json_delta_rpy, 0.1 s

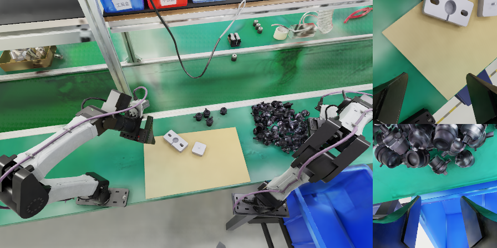R 217 -531 121, 25 0 -97, -3 -100 0, 58. L 203 152 140, 32 -48 -82, -39 -85 35, 86. Camera -182 -41 840, 55 4 -83, 5 -100 -1

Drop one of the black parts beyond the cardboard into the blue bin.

{"right": {"position": {"x": 27.0, "y": 21.1, "z": -1.2}, "rotation": {"roll": -0.1, "pitch": -0.6, "yaw": 0.2}, "grip": 0.68}, "left": {"grip": 1.00}}
